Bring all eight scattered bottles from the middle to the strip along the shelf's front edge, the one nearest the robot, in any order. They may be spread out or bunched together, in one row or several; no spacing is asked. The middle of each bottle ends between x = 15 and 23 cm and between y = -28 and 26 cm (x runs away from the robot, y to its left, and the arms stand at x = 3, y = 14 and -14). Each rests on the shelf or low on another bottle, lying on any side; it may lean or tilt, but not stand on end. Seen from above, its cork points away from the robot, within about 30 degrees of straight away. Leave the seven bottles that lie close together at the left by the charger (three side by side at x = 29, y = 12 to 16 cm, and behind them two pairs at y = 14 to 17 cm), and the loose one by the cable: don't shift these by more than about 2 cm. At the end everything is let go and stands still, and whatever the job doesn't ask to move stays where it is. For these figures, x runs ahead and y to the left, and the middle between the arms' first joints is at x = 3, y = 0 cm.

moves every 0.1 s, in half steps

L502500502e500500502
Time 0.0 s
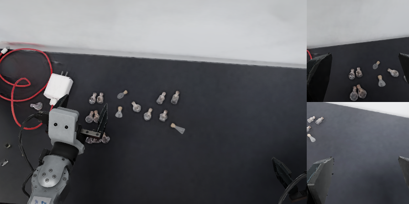C573 R567650273476560576596506526080e554633204 L464653301522530593597500476080e449644214

L510502505500500496500e499500508
L523504510497502490500e495502516
L537508515493504486500e492502525
L546512519491506485500e489502535
L553522516485506483500e487502539
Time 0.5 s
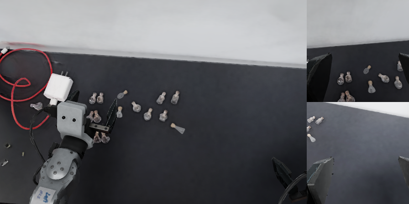C573 R567650273476560576596506526080e554633204 L470653304526531591596492475080e447645218

L557528514481506481500e485500545
L561534511475506484500e484498551
L561542507469506488500e484494555
L556550500464506495500e484492557
L548558492460506499500e486488557
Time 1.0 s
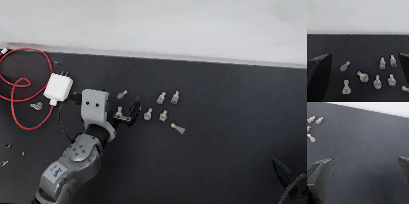C573 R567650273476560576596506526080e554633204 L482660306533545583594479475080e444644229

L535560487458504505500e486484557
L523560484459502511500e486480557
L509558481459500517500e486478555
L495556480460498523500e488476553
L480550479462496525500e490474549
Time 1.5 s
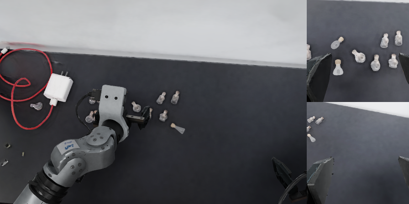C573 R567650273476560576596506526080e554633204 L485672303527570566596482480080e441640241

L471542482464496527500e491474545
L465532485470494526500e491476539
L463522489474494526500e493476535
L463516491480494522500e494480527
L468508496485494517500e496484520
